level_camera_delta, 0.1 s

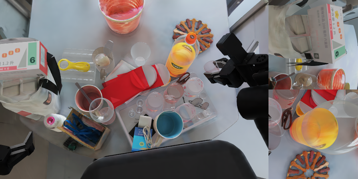R 260 733 241, -35 88 33, 65 -2 76, 44. L -326 641 46, 9 60 80, 99 0 -11, 107. Camera 898, 0 97 23, 100 0 0

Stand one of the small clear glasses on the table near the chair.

R509506506509511505490
